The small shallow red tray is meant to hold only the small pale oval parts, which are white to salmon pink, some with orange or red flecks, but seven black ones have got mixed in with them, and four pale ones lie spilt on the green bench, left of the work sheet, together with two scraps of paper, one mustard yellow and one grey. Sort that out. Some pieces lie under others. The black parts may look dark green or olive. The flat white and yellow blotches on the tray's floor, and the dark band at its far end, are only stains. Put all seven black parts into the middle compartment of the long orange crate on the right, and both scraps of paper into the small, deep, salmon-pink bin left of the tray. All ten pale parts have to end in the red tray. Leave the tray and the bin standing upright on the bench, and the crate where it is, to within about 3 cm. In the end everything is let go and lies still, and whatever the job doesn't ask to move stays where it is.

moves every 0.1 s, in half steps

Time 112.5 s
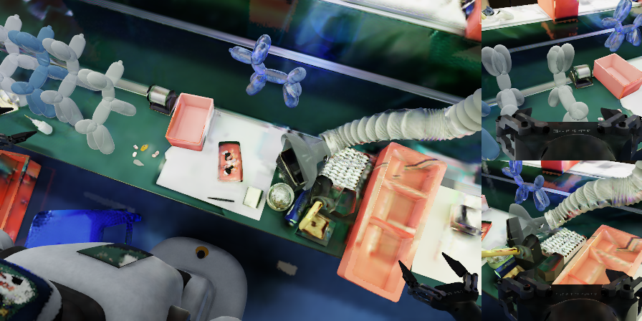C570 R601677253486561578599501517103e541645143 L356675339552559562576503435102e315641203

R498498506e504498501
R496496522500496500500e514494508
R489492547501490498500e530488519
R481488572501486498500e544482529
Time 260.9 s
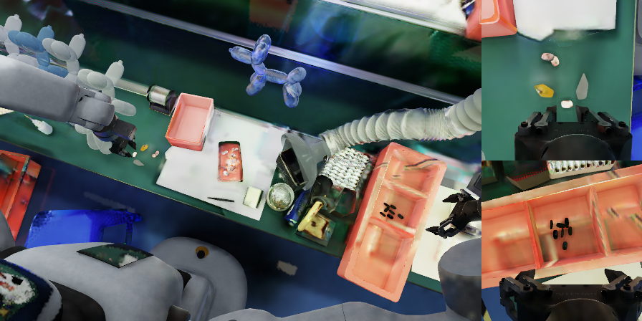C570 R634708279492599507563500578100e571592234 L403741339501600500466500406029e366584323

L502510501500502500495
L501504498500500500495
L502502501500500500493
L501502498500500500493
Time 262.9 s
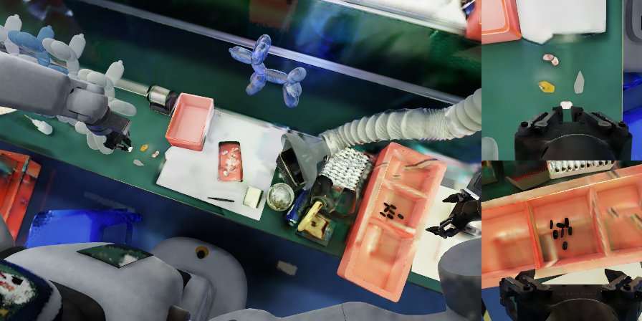C570 R634708279492599507563500578100e571592234 L403731340500600500463500407014e366575318

L498472499500506500500
L498472499500506500500
L498472499500506500500
L498472499500506500500
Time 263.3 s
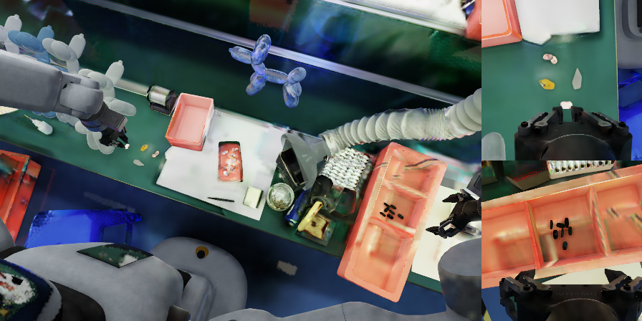C570 R634708279492599507563500578100e571592234 L402724340500600500459500409014e365570314

L498472499500508500500
L498472499500508500500
L498472499
L498474499498506499500
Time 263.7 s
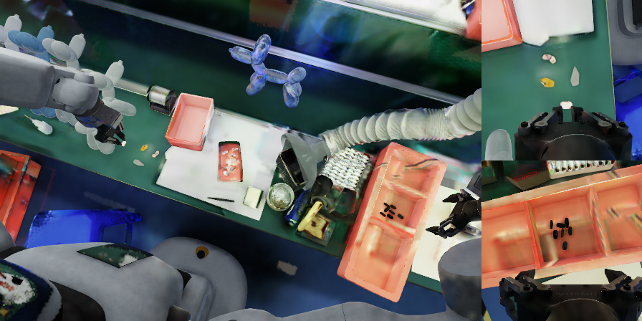C570 R634708279492599507563500578100e571592234 L402719340500600500455500411014e364566311

L498474499498508499500
L498472501500506500500
L498470501501506498500
L500484500
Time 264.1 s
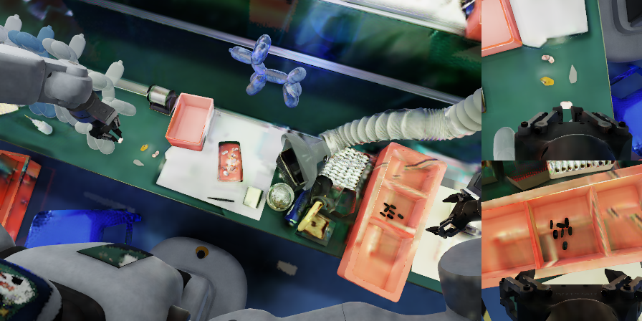C570 R634708279492599507563500578100e571592234 L402713341501600500451500413014e363563307

L501496498
hold
hold
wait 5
L512500510501500502500e513502506
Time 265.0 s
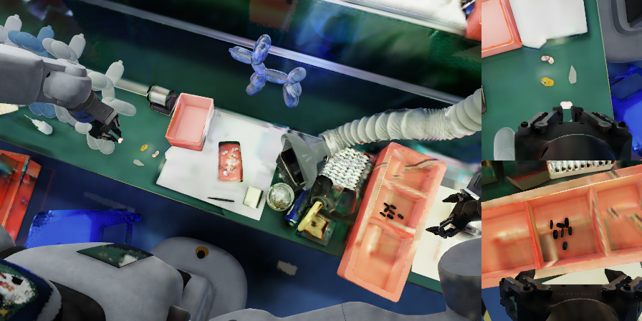C570 R634708279492599507563500578100e571592234 L402713340501600500451500413014e364563308

L548498535505502504500e539508522
L606496560508506502500e572518540
L665498562509510498500e599534554
L719506541504510493500e616550559
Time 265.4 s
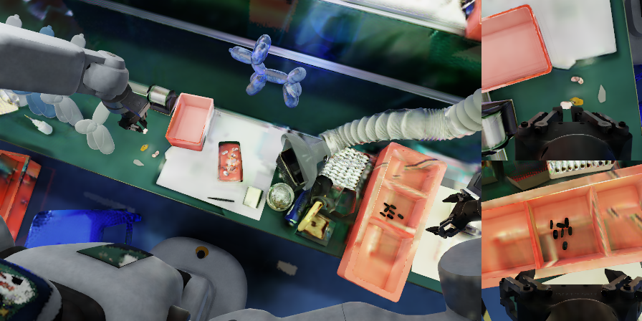C570 R634708279492599507563500578100e571592234 L427714349500600503447503415014e378568315

L757512497496510486500e625568557
L767512454489508482500e619578549
L744508425485504481500e605578534
L696502419484502483500e581566521
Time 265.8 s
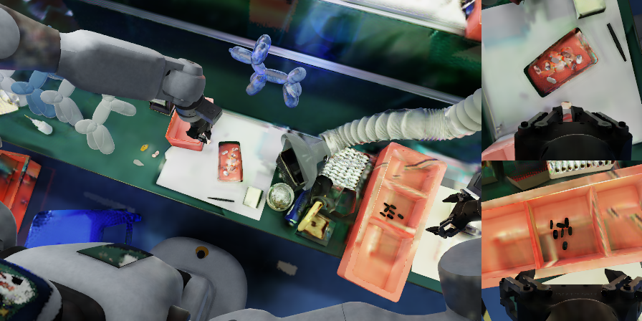C570 R634708279492599507563500578100e571592234 L476716337511599494443501418014e400582324

L621498443489500488500e549542512
L550496479495500494500e520516504
L513498499
L504500499
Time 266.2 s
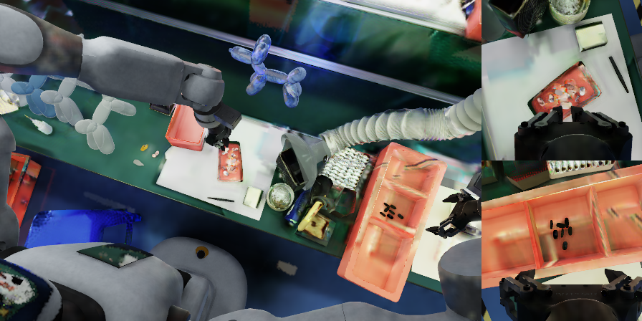C570 R634708279492599507563500578100e571592234 L487716333515598490443500417014e406586326

L503500497
L503500497
L503500497
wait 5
L502512501
L500522500
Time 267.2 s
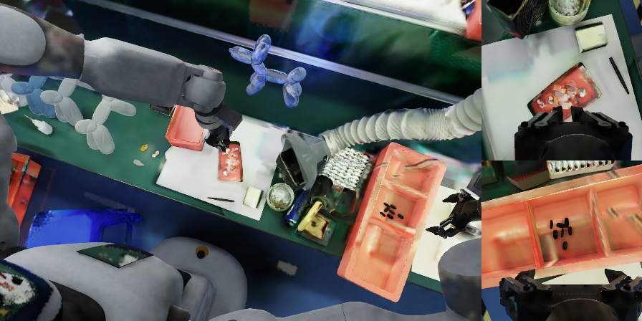C570 R634708279492599507563500578100e571592234 L487716332515598490443501418014e406587326

L499526502
L498526506
L499528504
L497528503
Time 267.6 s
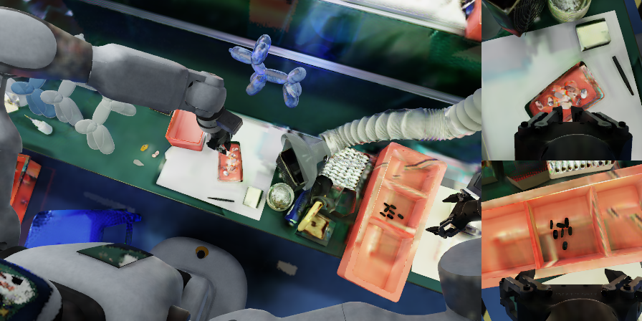C570 R634708279492599507563500578100e571592234 L488722332515598490443500418014e408591327

L497526503
L496526505
L499526504e497526510
L497528503e497528512
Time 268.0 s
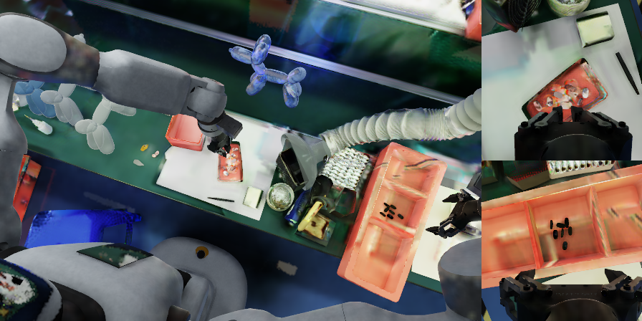C570 R634708279492599507563500578100e571592234 L487728332515598490443500418014e409595328

L499526502
L498524506
L498524506
L499526504
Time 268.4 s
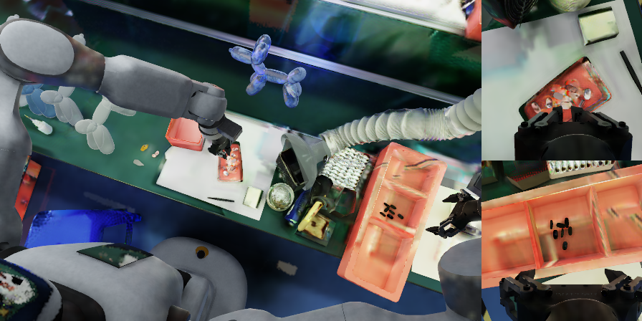C570 R634708279492599507563500578100e571592234 L487733332515598490443500418014e409599330

L499526504
L498524506
L496520505e494524507
L496518505e492522506
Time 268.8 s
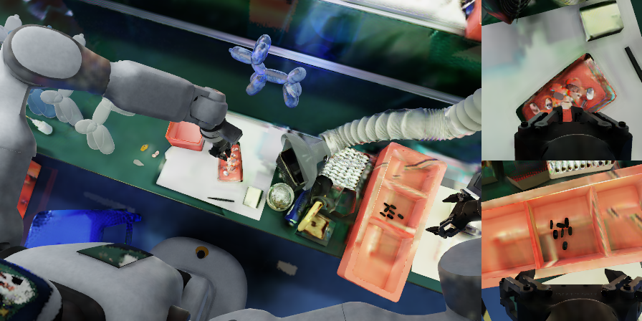C570 R634708279492599507563500578100e571592234 L487738332515598490443500418014e410603330

L499510502500498500514
L499502504500498500507
L501498504
L499498504
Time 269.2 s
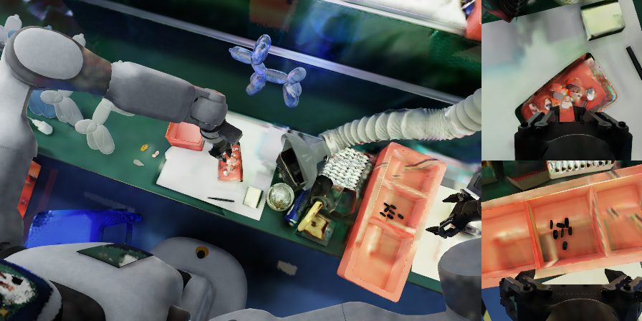C570 R634708279492599507563500578100e571592234 L487738332515598490443500418022e409604331

hold
hold
L499488502
L499478502
L499470502500500500507
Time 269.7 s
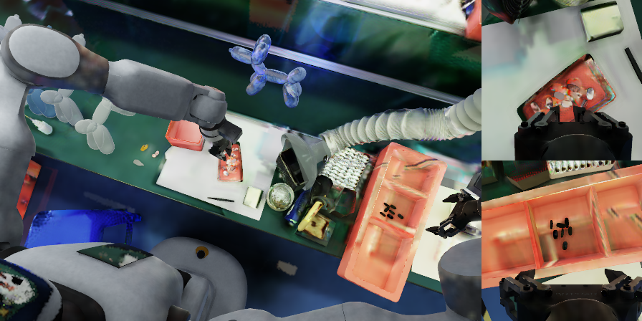C570 R634708279492599507563500578100e571592234 L487736332515598490444500417022e409602330

L498472501500500500507
L500472500500500500505
L500472500
L500472500
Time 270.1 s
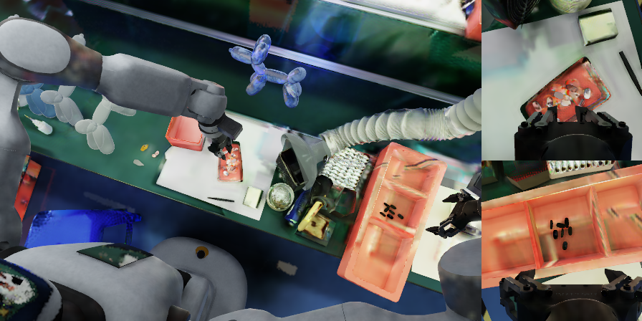C570 R634708279492599507563500578100e571592234 L487730332515598490444500417028e407599330

L498472501
L498472499
L500472500
L500472500
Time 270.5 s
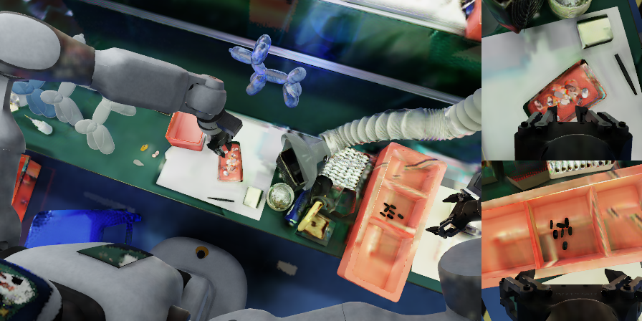C570 R634708279492599507563500578100e571592234 L487725332515598490444500417028e406595329

L499472502
L499472502
L499472502
L498472499
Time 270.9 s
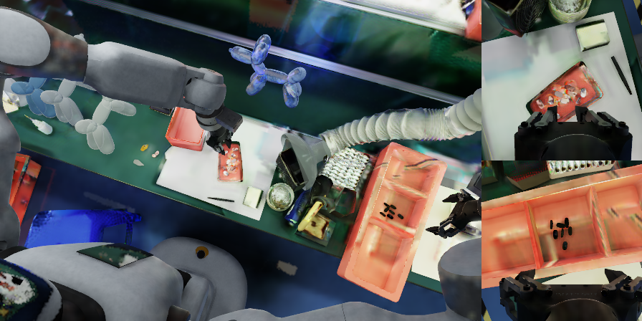C570 R634708279492599507563500578100e571592234 L487719333515598490444500417028e405591328

L498472499
L500484500
L499494502e504488495
Le504492495
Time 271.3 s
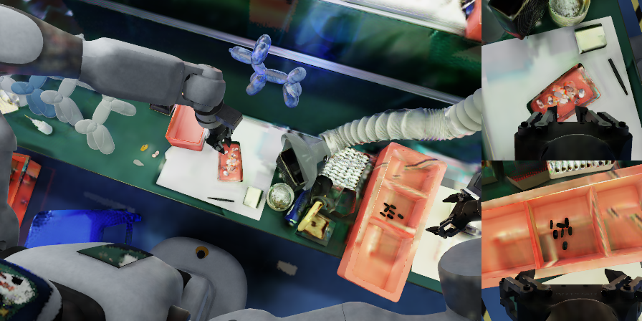C570 R634708279492599507563500578100e571592234 L487716332515598489444500417028e404589327

hold
hold
hold
L495502509504504499500e501496498
L486504527513512499500e497486495
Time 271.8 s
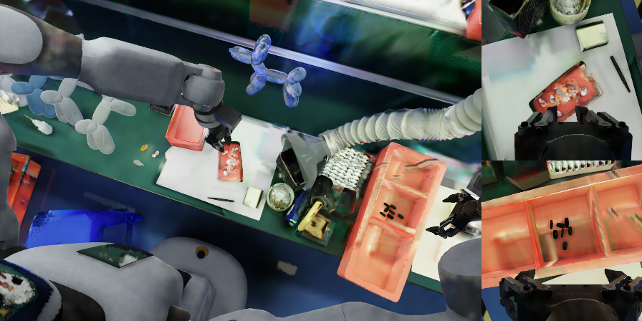C570 R634708279492599507563500578100e571592234 L487716334515599492442503419028e404588327

L471506550523524498500e495476490
L458506565530536498500e490464485
L443504569531544501500e487456480
L431498567530552503500e484450477
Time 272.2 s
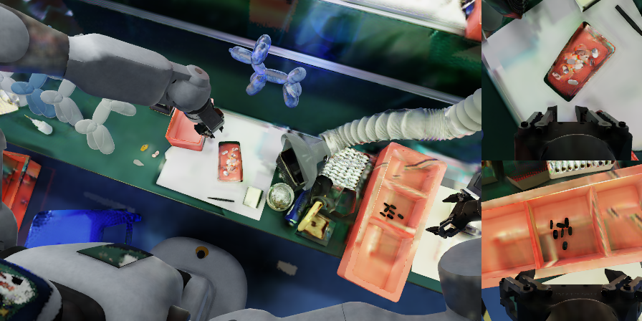C570 R634708279492599507563500578100e571592234 L478717348517598510421519442028e402580323

L418494553527558506500e481446472
L405494533520560510500e480444467
L392496506511562513500e479444465
L379496486503558518500e478446462
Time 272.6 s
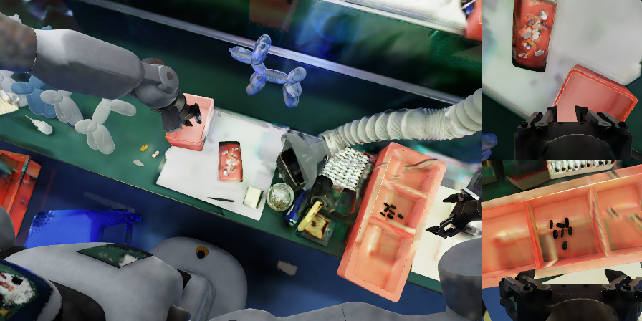C570 R634708279492599507563500578100e571592234 L463715355517597516404520482028e399570317

L368498466496552520500e478450462
L366496453490544520500e479456465
L370494446486534521500e480462467
L388492449484526518500e483470472
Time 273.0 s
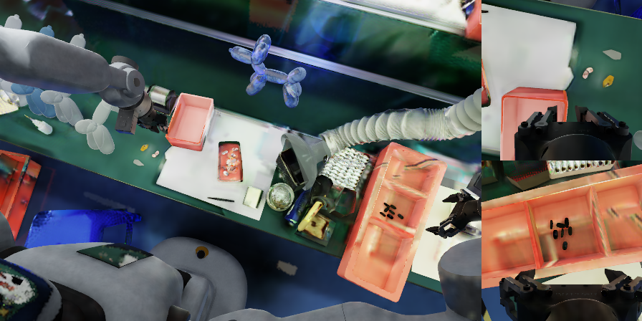C570 R634708279492599507563500578100e571592234 L433714345505600504402504518028e395560310

L415494457488520513500e487478480
L448496472494510507500e491486487
L479498486e495494494
L495500496
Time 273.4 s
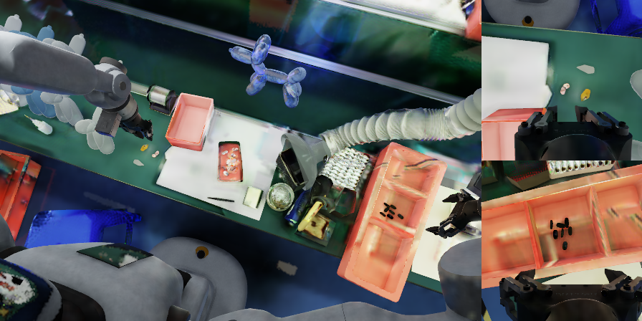C570 R634708279492599507563500578100e571592234 L424713340500600500403500525028e393558307

hold
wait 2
L500512500498500499495
L500522500498500499495
L500528500500500500494e468532532
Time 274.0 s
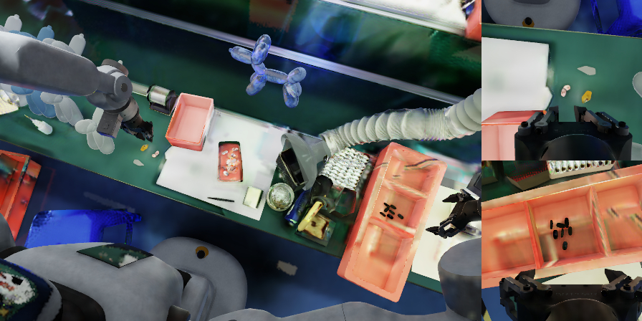C570 R634708279492599507563500578100e571592234 L424716340500600499403500525023e393560309

L501528502e456534535
L507528498
L506528500
L504528501
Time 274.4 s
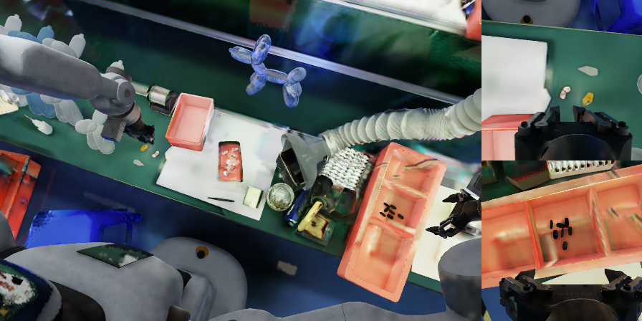C570 R634708279492599507563500578100e571592234 L424722340500600499403500525021e389566315

L506528502e480532525
L506528502e476534526
L506528500
L504528501
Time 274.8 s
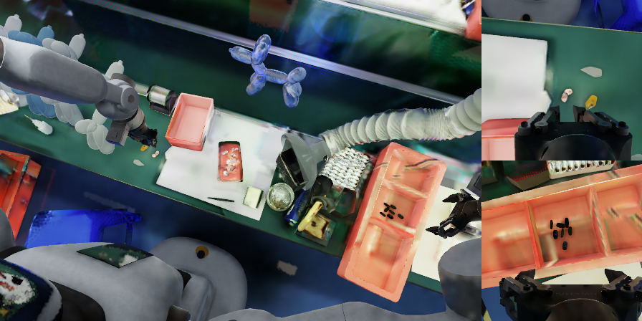C570 R634708279492599507563500578100e571592234 L424728340500600499403501525021e387571319

L504528501
L504528501
L506528502e493530519
L506526502e491532518
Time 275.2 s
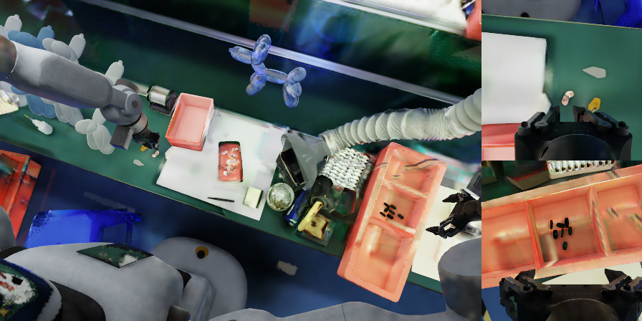C570 R634708279492599507563500578100e571592234 L424734340500600499403500525021e387576322

L506526502
L503528503
L504528501
L504524501
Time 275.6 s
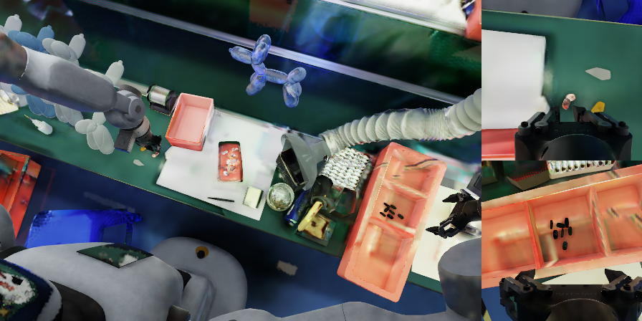C570 R634708279492599507563500578100e571592234 L424740340500600499403501525021e387581325

L504520501
L503512503500500500495e493516508
L504504501500500500495e493510504
L503500503500500500493
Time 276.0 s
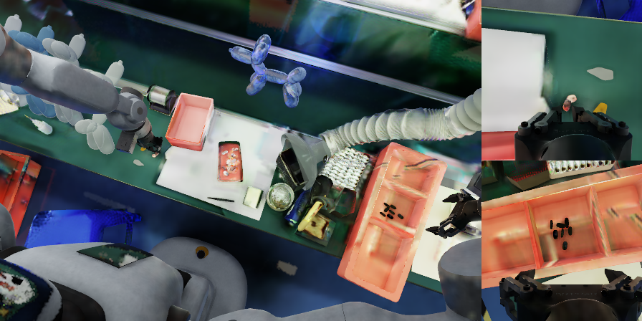C570 R634708279492599507563500578100e571592234 L425742340500600499403501525016e387584326

L504498501500500500493
L504500501500500500493
L502500501500500500495
L500500500500500500495
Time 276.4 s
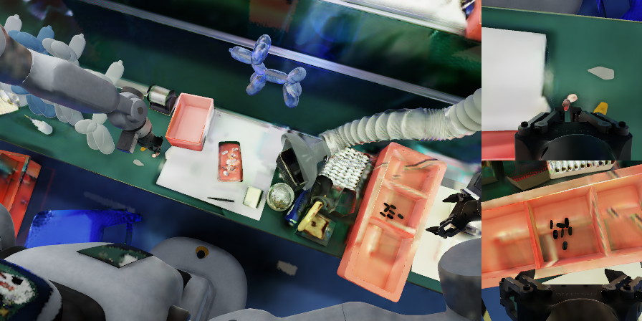C570 R634708279492599507563500578100e571592234 L425742340500600499403501525010e387584326

L500500500500500500495
L500500500500500500495
L500488500500500500506
L500476500
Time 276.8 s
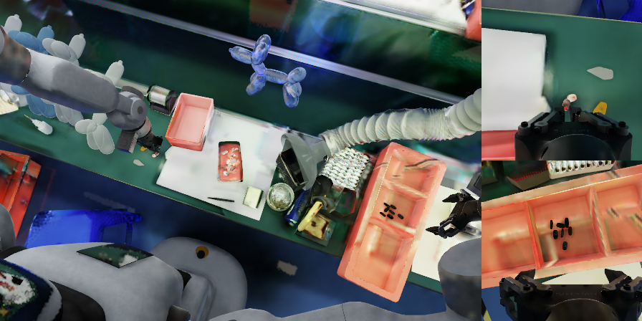C570 R634708279492599507563500578100e571592234 L425740340500600499403500525010e387583326

L502470501
L501472498
L501472498500498500500
L500472500500496500500
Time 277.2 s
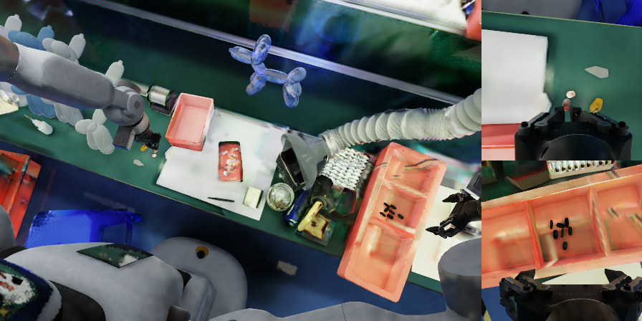C570 R634708279492599507563500578100e571592234 L425735340500600499403500524010e386579324

L502472501500492500500
L501472502500488500500
L501472502501488498500
L501470502501488498500
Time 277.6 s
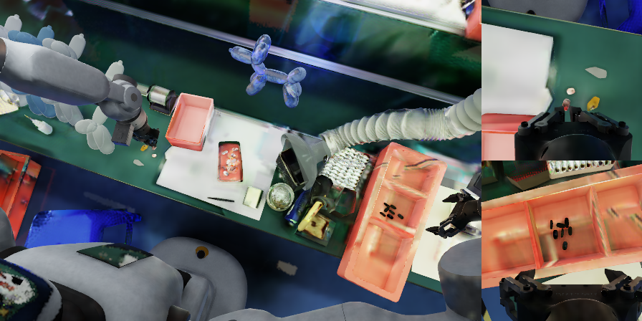C570 R634708279492599507563500578100e571592234 L425729341500600499401500516010e383574321

L499472502500486500500
L501472502500486500500
L501472504500488500500
L503470505502488499500
